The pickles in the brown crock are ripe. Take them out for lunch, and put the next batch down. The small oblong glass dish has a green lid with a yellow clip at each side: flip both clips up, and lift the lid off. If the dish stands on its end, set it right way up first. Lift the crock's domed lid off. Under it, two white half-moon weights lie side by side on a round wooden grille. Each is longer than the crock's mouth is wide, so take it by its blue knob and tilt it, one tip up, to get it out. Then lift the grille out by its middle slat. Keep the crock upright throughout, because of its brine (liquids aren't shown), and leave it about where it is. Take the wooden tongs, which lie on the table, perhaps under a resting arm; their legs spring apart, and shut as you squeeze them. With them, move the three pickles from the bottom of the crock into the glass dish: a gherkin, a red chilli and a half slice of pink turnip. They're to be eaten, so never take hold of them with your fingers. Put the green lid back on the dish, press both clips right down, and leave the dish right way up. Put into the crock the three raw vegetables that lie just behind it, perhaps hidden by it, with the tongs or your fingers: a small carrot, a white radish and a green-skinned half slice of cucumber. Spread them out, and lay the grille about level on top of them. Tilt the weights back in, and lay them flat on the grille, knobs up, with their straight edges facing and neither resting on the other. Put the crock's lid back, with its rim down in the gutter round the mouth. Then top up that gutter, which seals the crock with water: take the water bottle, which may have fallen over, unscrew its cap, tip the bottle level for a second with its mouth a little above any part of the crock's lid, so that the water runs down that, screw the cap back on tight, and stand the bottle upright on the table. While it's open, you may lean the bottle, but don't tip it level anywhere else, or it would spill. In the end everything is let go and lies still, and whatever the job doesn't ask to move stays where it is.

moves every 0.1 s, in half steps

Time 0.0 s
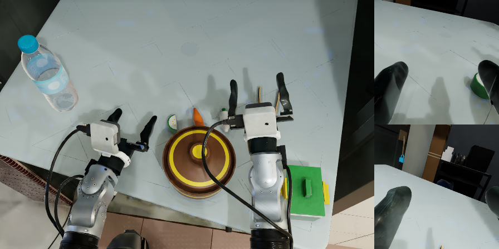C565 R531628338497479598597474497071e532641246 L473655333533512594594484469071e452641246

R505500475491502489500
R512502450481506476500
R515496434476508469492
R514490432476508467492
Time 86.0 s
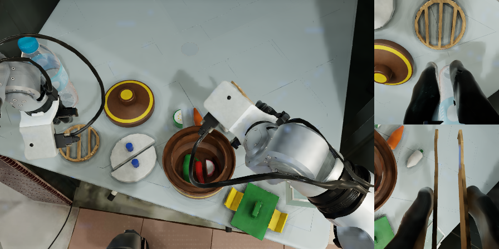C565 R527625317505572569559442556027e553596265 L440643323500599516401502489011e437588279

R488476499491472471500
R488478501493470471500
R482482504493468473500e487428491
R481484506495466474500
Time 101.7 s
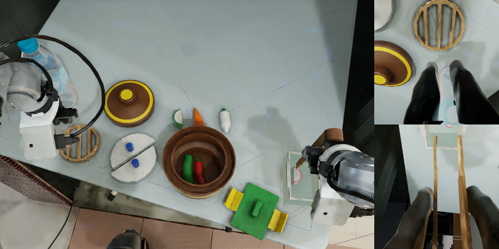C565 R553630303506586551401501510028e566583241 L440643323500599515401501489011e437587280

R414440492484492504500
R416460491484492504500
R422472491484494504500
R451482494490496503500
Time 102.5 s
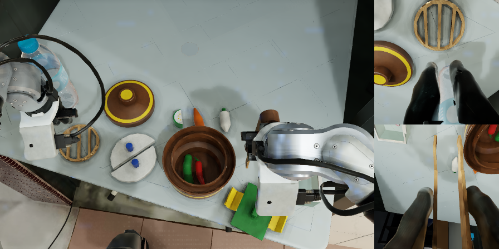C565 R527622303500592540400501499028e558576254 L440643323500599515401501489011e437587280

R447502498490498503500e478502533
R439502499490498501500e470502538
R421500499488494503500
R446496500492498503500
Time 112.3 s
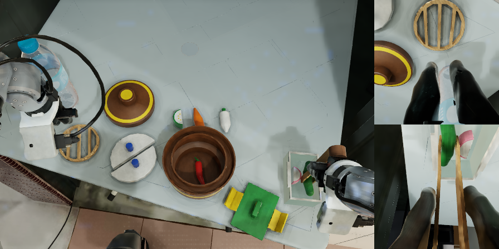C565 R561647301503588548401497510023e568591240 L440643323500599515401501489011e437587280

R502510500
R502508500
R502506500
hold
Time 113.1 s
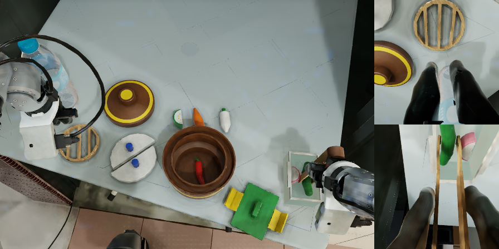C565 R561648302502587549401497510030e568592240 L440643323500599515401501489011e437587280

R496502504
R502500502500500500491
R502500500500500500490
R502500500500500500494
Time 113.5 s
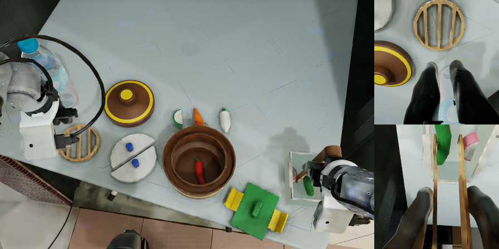C565 R560649302502587549400497509028e568592241 L440643323500599515401501489011e437587280

hold
hold
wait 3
R500472498
R499446494
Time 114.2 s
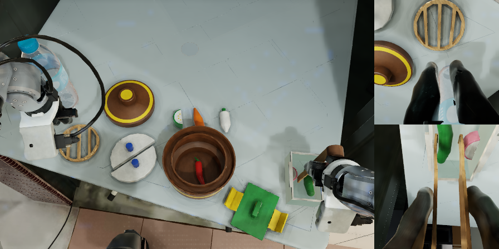C565 R561648302502587548400498509028e568591241 L440643323500599515401501489011e437587280

R485426496
R471426497496498500500
R441420497492494501500
R419416495488490503500
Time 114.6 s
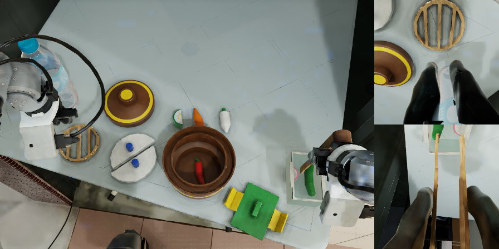C565 R556631303505588548400501508028e567587242 L440643323500599515401501489011e437587280

R411432492484488504500
R414454490484488504500
R420468489484490504500
R449482492488496503500
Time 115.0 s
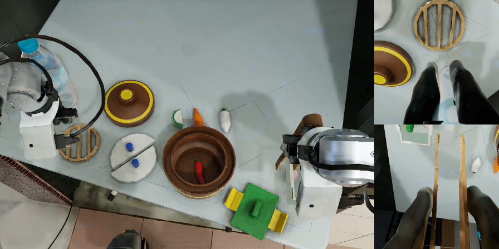C565 R542622302501591542400500501028e564583248 L440643323500599515401501489011e437587280

R443494492488494503500
R433502494488492501500
R413500496486488502500
R441500497490494501500
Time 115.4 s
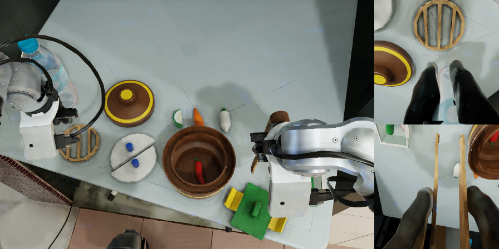C565 R530622302499593536400501496028e559581255 L440643323500599515401501489011e437587280

R443500496490496501500
R435500495490494501500
R419498495488490503500
R445498496490496503500
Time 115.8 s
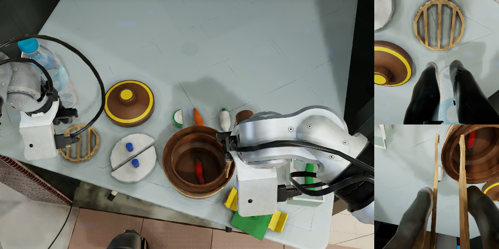C565 R519622301497595530400500490028e554579261 L440643323500599515401501489011e437587280

R456498499492498501500
R460498499492498501500
R458498499494496501500e468478516
R466496500494498503500e471476509
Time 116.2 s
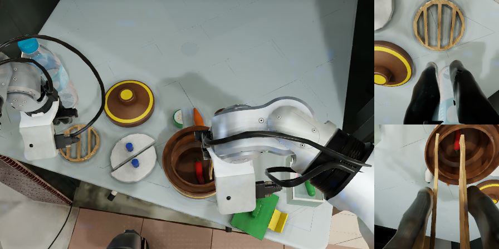C565 R512622301497596527401501488028e549578264 L440643323500599515401501489011e437587280

R472498499494498501500
R477502497494498501500
R480500498
R480498498496498502500
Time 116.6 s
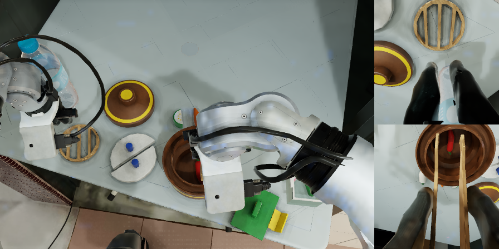C565 R508622301497597525401500486028e545576266 L440643323500599515401501489011e437587280

R480498500
R480496498
R486496500e486484500
R492496499e490484497
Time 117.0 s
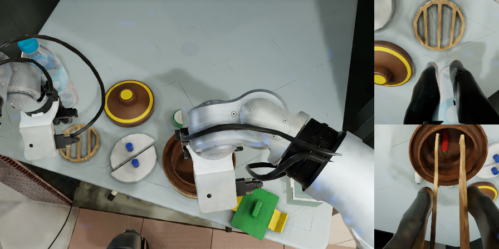C565 R506622301496597524401500486028e543575266 L440643323500599515401501489011e437587280

R496498498
R496502498
R496498498
R496498498
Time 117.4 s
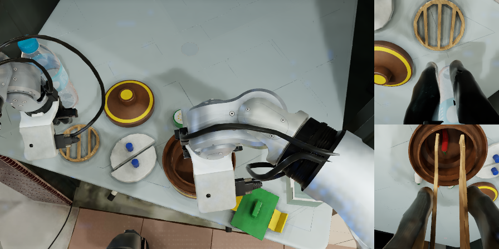C565 R506622301496597524401500486028e543574266 L440643323500599515401501489011e437587280

hold
hold
hold
R498500516504500500500
R497500530508500499500
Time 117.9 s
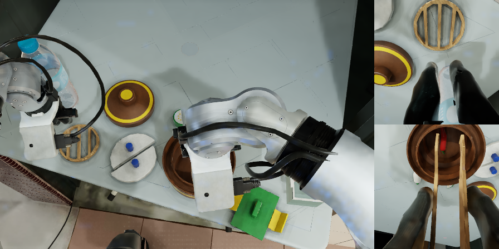C565 R505622302496597524401499486028e542574267 L440643323500599515401501489011e437587280

R501500542514500496500
R503500544516500498500
R501530530510500499500
R502560516
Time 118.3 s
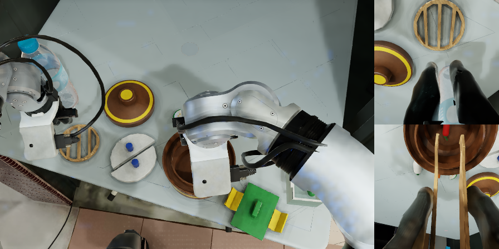C565 R505625307496595529401500486028e541576268 L440643323500599515401501489011e437587280

R501566506
R502562504
R500556504
R500552504
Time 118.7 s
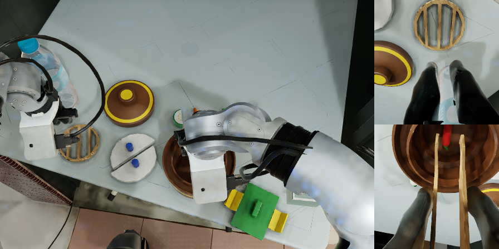C565 R505636308496596529401500487028e542582270 L440643323500599515401501489011e437587280

R500542502
R502534502
R500528502
R500524502
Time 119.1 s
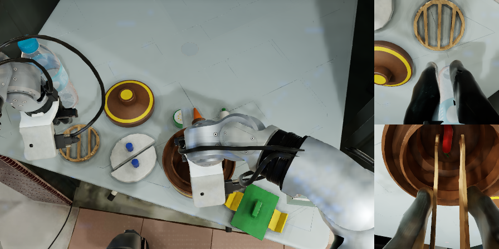C565 R505642308496595530401500487028e542585271 L440643323500599515401501489011e437587280

R500520500
R500518500
R500518500
R500512500
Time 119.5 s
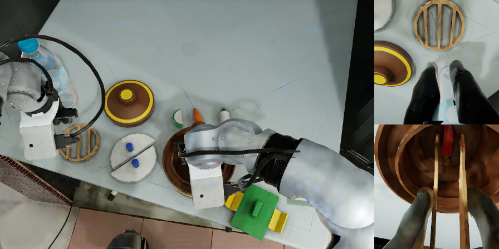C565 R505645308497595530401501487028e542587272 L440643323500599515401501489011e437587280

R500510500
R500510500
R500510500502498500472
R500506500502498500472
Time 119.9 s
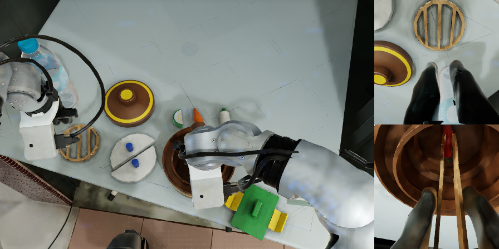C565 R505646308496595531401500487022e542588272 L440643323500599515401501489011e437587280

R500504498502498498479
R500506496500498498479
R502506496500498498479
R502504498
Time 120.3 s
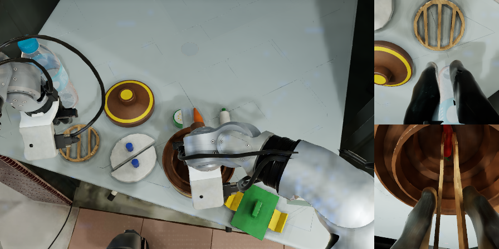C565 R505646308496595532401501486022e542588272 L440643323500599515401501489011e437587280

R502504498
R502504498
R502504498
R502506496
R502504498
R500504498
R500504496
R502504498498500500509
R500504496
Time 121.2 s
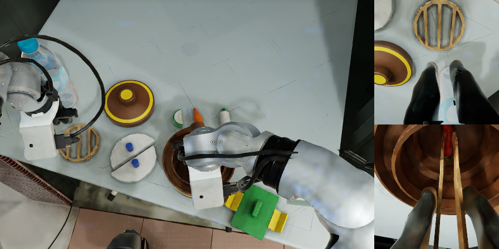C565 R505646308496595532401501486022e542588272 L440643323500599515401501489011e437587280

R500504496
R498496502
R496494504
R498494504
R498496502
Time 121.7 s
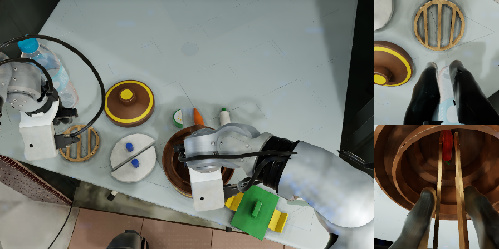C565 R505648308497595530401501486023e542588272 L440643323500599515401501489011e437587280

R498498502
R500502502
hold
R500504500500500500490
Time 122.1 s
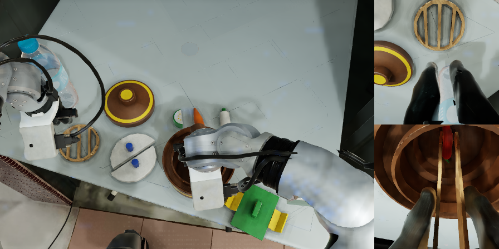C565 R505647308497595531401501486023e542588272 L440643323500599515401501489011e437587280

hold
hold
hold
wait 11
R500468500
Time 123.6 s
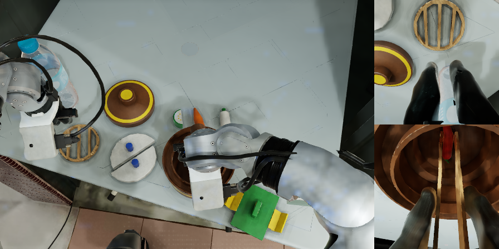C565 R505647308497595531401501486023e542588272 L440643323500599515401501489011e437587280

R500434500
R500396502
R498380502
R498374498
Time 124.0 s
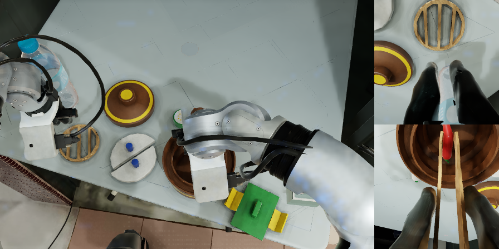C565 R505631308498595531401503485023e542580270 L440643323500599515401501489011e437587280

R498374498
R527422493498506504490
R557470487496510504490
R567500484496510502490
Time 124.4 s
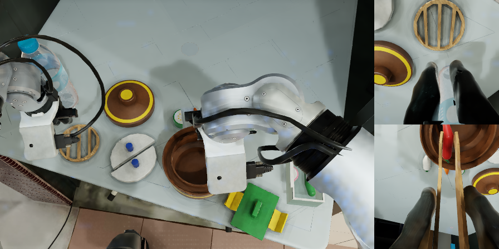C565 R512619307498595530401501489023e544574265 L440643323500599515401501489011e437587280

R567510484496508500490
R571514486498508498490
R575516487498508498490
R573518488498508498490
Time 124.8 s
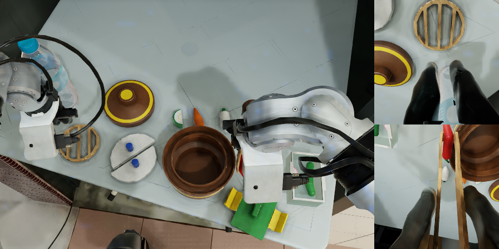C565 R525622304499596527400501495023e552576260 L440643323500599515401501489011e437587280

R575518487498510500490
R575516487500510500490
R575516487500508500490
R573516490500508498490
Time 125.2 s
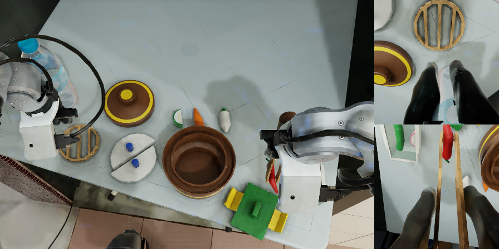C565 R539627301501597525400501501023e559579255 L440643323500599515401501489011e437587280

R568514492500508500490
R546506497500506500490
R540504497500506500490
R536502498
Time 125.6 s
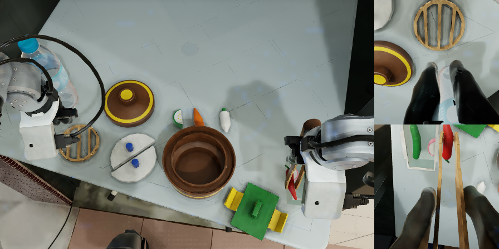C565 R547629299502597523400501505023e561581252 L440643323500599515401501489011e437587280

R538504498502506500490
R532500498
R524500501
R520498502502504500490
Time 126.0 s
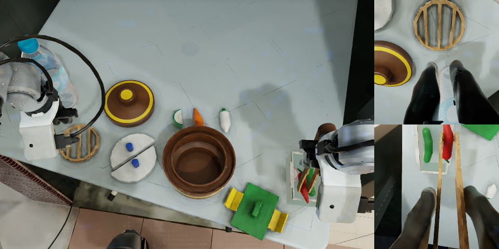C565 R553631298503597522400502507023e562582251 L440643323500599515401501489011e437587280

R518498502
R518498500
R518500500502504502490
R518498502
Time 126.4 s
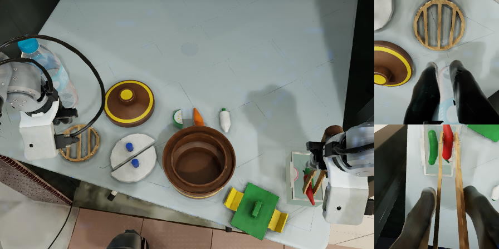C565 R555632298503598522400501508023e563583250 L440643323500599515401501489011e437587280

R512496503
R506494503
R502494504
R502494504
R502496504
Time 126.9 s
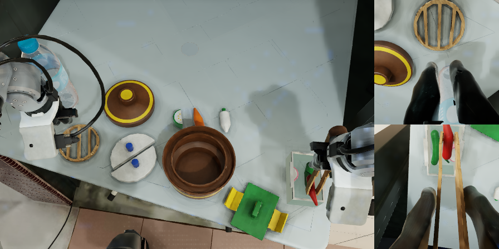C565 R557632298503598522400501509023e563583250 L440643323500599515401501489011e437587280

R500496504
R500496502
hold
hold
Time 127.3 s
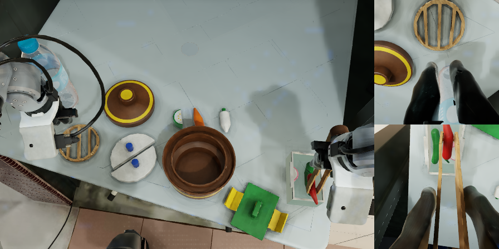C565 R557631298503597523400501509023e563583250 L440643323500599515401501489011e437587280

hold
hold
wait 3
R508512517506500499490
R516526532512500499490
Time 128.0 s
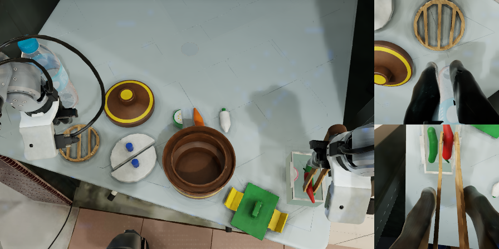C565 R556632299501597524400499509023e563584250 L440643323500599515401501489011e437587280

R517522528511500495490
R515520524512500497490
R508526521510500497490
R512530517506500497490
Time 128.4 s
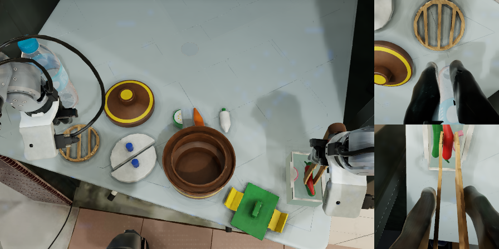C565 R559637303503595530400500509023e564587251 L440643323500599515401501489011e437587280

R506524513
R503522508
R504522504
R502520502
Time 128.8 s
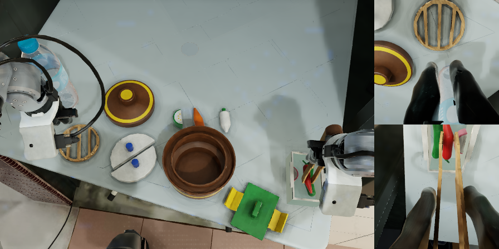C565 R559641304503595531400500509023e564589251 L440643323500599515401501489011e437587280

R500518502
R500518500
R500516500
R502512500
